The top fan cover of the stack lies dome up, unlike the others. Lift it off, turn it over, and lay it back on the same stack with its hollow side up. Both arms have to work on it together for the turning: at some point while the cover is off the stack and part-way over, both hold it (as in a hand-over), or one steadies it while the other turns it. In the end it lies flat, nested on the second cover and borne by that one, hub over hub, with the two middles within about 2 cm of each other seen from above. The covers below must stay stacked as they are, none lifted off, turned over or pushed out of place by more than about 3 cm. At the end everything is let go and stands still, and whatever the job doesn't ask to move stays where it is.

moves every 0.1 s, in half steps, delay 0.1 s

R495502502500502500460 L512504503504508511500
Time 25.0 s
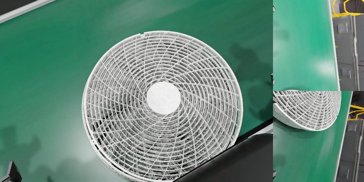C571 R597661329437559551562499578107e624642218 L417660262480556580597501524107e480656166

R489506506498504499460 L523508508510514522500
R482508510498506499460 L538524504512518527500
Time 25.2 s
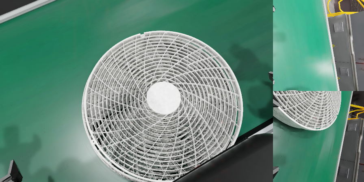C571 R597661330439560551564499577077e624642218 L418658263479550584598510519107e485654163

R480508511500506500460e512492503 L546530506513524530500e541452411
R475508511500506500460e514490502 L553536504513526534500e510442401
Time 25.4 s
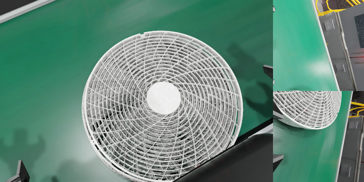C571 R595662331440560553566499576059e624642219 L421659265480543588597518513107e489652158

R475514506496506498460 L555538501511530543500
R471512511496508498464 L564542505515534544500
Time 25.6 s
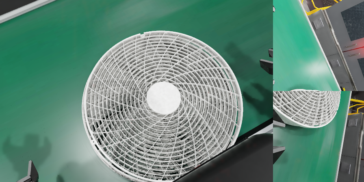C571 R593663332442560554568499574029e625642219 L426660266482534592594533506107e490647149

R469512515498510499477 L562540509518534548500e447466452
R467510514498508499494e502504514 L563540511518534548500e423474467
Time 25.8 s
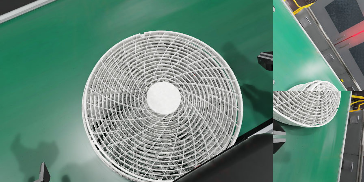C571 R591665333444562556570500571003e624643220 L432663267488524596586550498107e488643145

R467512514498508499500e506502516 L567540513516538551500
R468512512499508497500 L563534516519538550500
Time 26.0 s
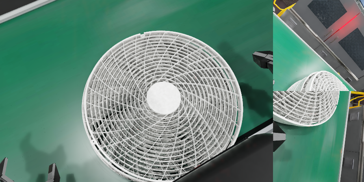C571 R588666335447562557573500568000e624643222 L439666269497516599574566492107e481641142

R466512513498508499500 L558526518521536551500
R467510514497508501500 L553524518521534549469
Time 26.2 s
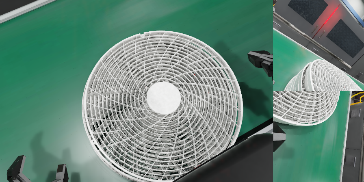C571 R585668336449563559576500566000e623644223 L446669270508509599558580488107e475642144

R469510515498510499500 L553522520520534547469
R472508514500508500500e494510517 L546518519519532544477
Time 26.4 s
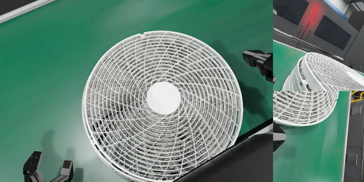C571 R582670338453564560579500562000e621646226 L454673272523503597536592489082e469645148

R471506511499506502500e499506517 L542514519520528542494
R480510511498506499500 L536512517517524536500
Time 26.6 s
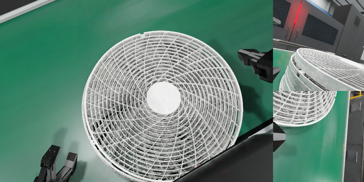C571 R580670339454564561580500560000e621647227 L457675273530501595524597492077e466646151

R478508510498506499500 L535508516514522533500
R483506508 L527506512513518526500
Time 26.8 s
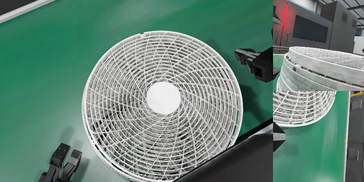C571 R578671340456565562581500558000e620648229 L461676274538500592510599495077e464647154

R486502507500502500500 L522502510511514520500
R494502504 L511502505504508511500
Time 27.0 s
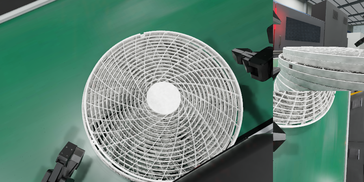C571 R577672341457565562582500557000e619649230 L464677275544500590501600499077e462647155

Re506496501 L503496503
Re509496500
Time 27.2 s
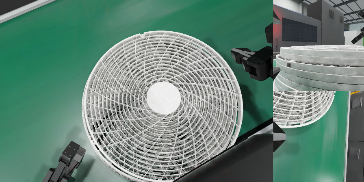C571 R576672341457565562582500557000e619649230 L464677276546501589498600500077e461648156

hold
hold
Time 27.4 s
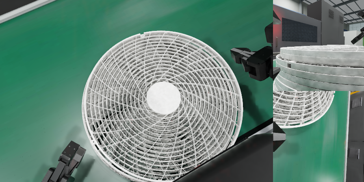C571 R576672341457565562582500557000e619649231 L464677276546500589498600500077e461648156

hold
R499510497500502500500 L502500501500500500473
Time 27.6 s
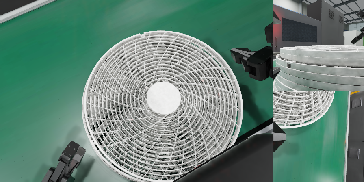C571 R576672341457565562582500557000e619649230 L465677276546500589498600500077e461648156

R495522496500504500500 L504500502500500500473
R493530492 L505500502500500500481
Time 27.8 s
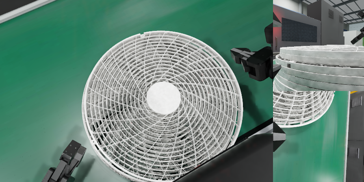C571 R576673341458565563583500556000e619649230 L465677276546501589498600500061e461648156

R494530493 L507500503500500500495
R496522494e513490491 L509500504
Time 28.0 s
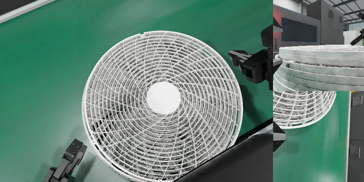C571 R575676340458565563583500555000e618649228 L465677276546501589498600500050e461648156

R494516493e518490495 L510500507
R487508490 L510500507
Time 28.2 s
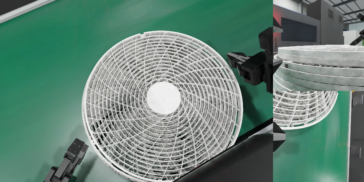C571 R575678340458565564584500555000e619648227 L466677277546501589498600500050e461648157

R478504486 L508498506
R473500483 L505498502
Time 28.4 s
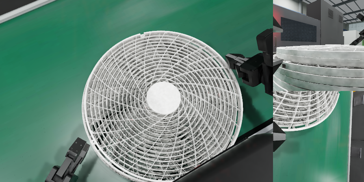C571 R573678339458565564584500555000e620648227 L467677277546501589498600500050e462648157

R470502480
R464502477e508494493
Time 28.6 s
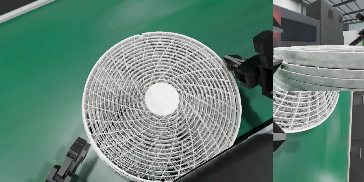C571 R571678337459565564584499555000e619648226 L467677277546501589498600500050e462648157

R464502477e511492494
R466500478
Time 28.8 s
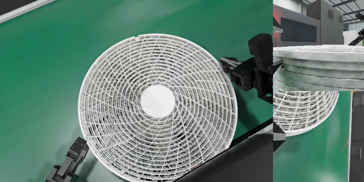C571 R568678336459565564584499554000e619648226 L467677277546501589498600500050e462648157

R466500478
R472500480
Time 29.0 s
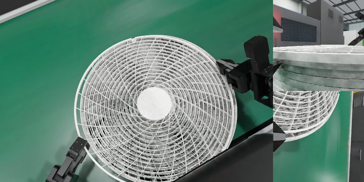C571 R565678334459565564584499555000e620647225 L467677277546501589498600500050e462648157

R478502486
R486502492e513494501
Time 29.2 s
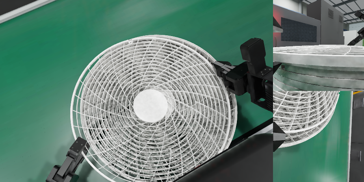C571 R563678333459565564584499555000e619648225 L467677277546501589498600500050e462648157

R492502494e514492502
R495502496
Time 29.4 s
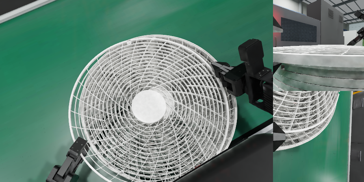C571 R562678332458565564584500555000e620647225 L467677277546501589498600500050e462648157

R497502497
R497500497
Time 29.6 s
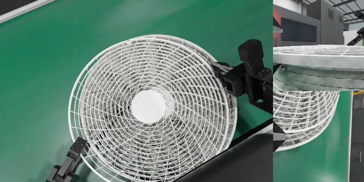C571 R562678332458565563584500555000e620647225 L467677277546501589498600500050e462648157

R497500497
R497500497
R497500497
R496500498
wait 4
R505492502 L496500498500500500460
R512484508 L495500498500500500460
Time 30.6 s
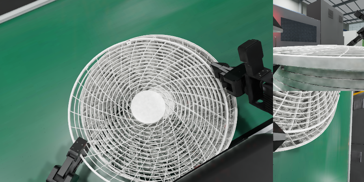C571 R562678332458566563583500555000e620647225 L468677277546501589498600500044e462648157

R518472515 L495498498500500500462
R523468517 L494498499500500500480
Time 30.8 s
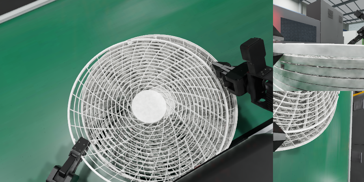C571 R563677332458566562583501556000e621647226 L468677277546501589499600500016e462648157

R522466519507500499500e528486515 L494492499500498500488
R519468517511496496500e539478511 L496488500502498501488
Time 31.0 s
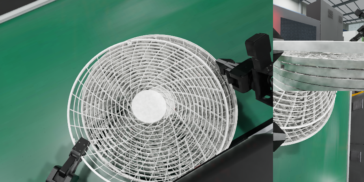C571 R565673334457565563583501556000e622647228 L468677277546501589499600500013e462648156

R522472514518490490500 L496470500502500501488
R518468515525486489500 L497454503
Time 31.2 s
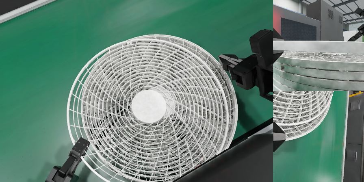C571 R566670336456562565582497558000e626644228 L467675277546501589499600500013e462648156

R516476509528484486500 L499440502
R515480507532482484500 L500434500
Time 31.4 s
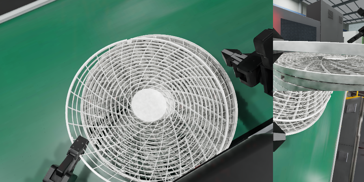C571 R567665338455557569578487561000e631640227 L468670277546501589499600500013e462647155

R511490501530480483540 L499438502
R508494497529480485540 L499446502
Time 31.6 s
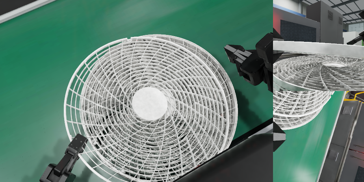C571 R568662339453550573572475564005e636635225 L468664277546501589499600500013e462646154

R508498493532478484540 L496454505
R508502488532478484540 L495458506502502501490
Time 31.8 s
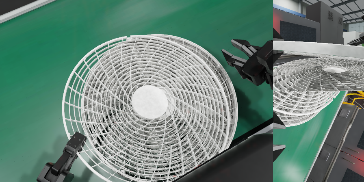C571 R568660339449543575566463566035e639630224 L468659278546501589499600500013e461646153

R511506481534476483539 L491462516502506501490
R513504475540476481525 L487460523503508499490
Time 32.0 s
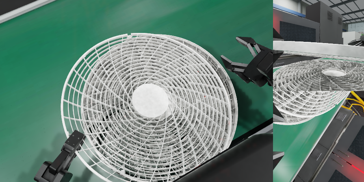C571 R568659338443534575555447565070e642626222 L468655279548501588499600499013e458645154

R516508470542476480510 L486462531502510501490
R514508469542472480500 L484462535502512501490
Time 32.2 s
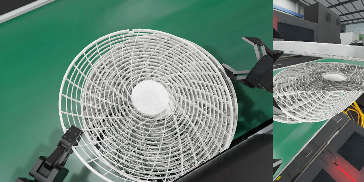C571 R569659335440527575548437561079e644623222 L467653280550501586499600499013e455645156

R515508472540474481500 L480462539504514502490
R516504474541474482500 L478464543504516502490
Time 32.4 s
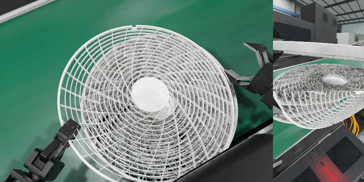C571 R570659331432518572534422552080e646621223 L465649285556501583499600500013e448645162

R513502477539476483500 L475464546502516501490
R510502483536478483500 L475464546502516501490
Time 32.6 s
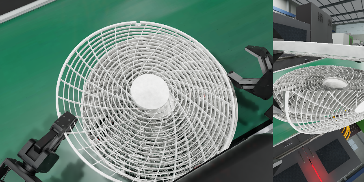C571 R571659329428513568527415545080e646620224 L464647288559501580499600499013e443644167

R496498485535480485500 L475466546504514502490
R489498486533482486500 L474466547504514502490
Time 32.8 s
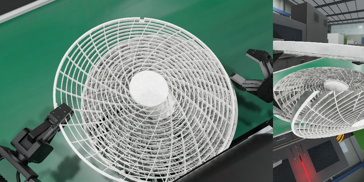C571 R571659326422508563517407532080e647620226 L462644293565501576499600500013e437642176

R478494481533480486500 L475466546504514502490
R472494480533480486500 L474468543504514502490
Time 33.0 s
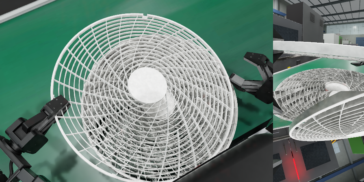C571 R569659324419505559512404524080e647621228 L461642296568501573499600500013e433641181

R468494479529482489500 L478470538502512501490
R464496477526484490500 L479470537503510499490
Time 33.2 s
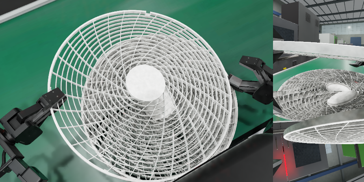C571 R566658322416503554505401514080e647622229 L459641299572501569499600500013e430639188

R470496480520488494500e491514500 L483474527503508499490
R478494486515490496500 L487476525503506499490
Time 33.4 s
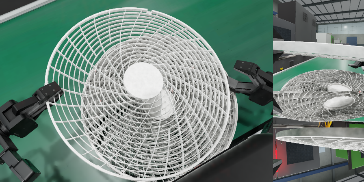C571 R562658320413501549501400505080e647623230 L457639302575501566498600500013e428637194

R488496492508494497500 L492482514
R495498498 L494486508
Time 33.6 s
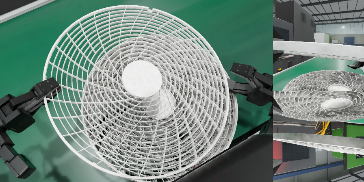C571 R561658318412501547500400501080e646624230 L456638304576501565498600500013e427635197

R498500499 L497490503
L497492503
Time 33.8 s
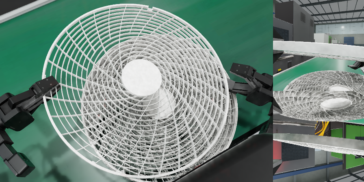C571 R560658318411500546500400501080e646624230 L456638304576501565498600500013e427635198

L497492503
L497492503
L497490503
L497490501
L497492501
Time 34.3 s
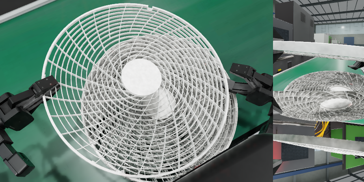C571 R560658318411501546500400500080e646624230 L456637304576501565498600500013e427635198

L497494501
L497494501
L497494501
L497494501
L497494501
L497494501
L497496501
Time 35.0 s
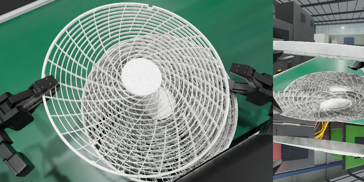C571 R560658318411501546499400500080e646624230 L456637304576501565499600500013e427635198

hold
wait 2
R485494509500500500490
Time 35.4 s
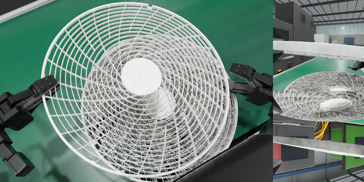C571 R560658318411501546499400500080e646624230 L456637304576501565499600500013e427635198

R468488518500500500490
R460488521500500500460
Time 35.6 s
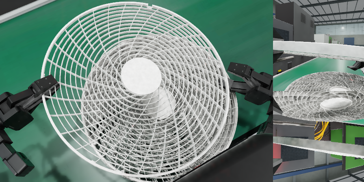C571 R558657319411501546499400500074e646625231 L456637304576500565499600501013e427635198

R460492521499500502460
R471494515501500503460
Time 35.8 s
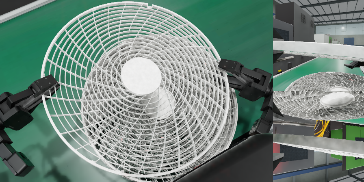C571 R553656322411501546499400501041e645627233 L456637304576500565499600501013e427635198

R485496509502500501460
R497494503494498499471 L500498500494500499490
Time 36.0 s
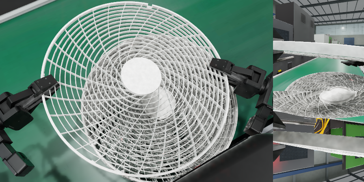C571 R552655323411500546500400500026e644628235 L456637304576500565499600501013e427635198

R500490500486496496479 L503494499490502498490e481478494
R503476497477492494479 L506490496479506497490e471464496
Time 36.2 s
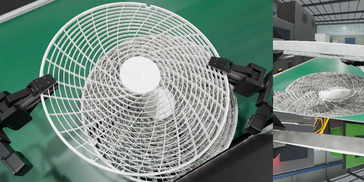C571 R551654323411501545500400503022e645627236 L455636305576501565500600498013e426634198

R504468495468488492479 L507488494469510495490
R505452494460484491490 L508484493459512493490
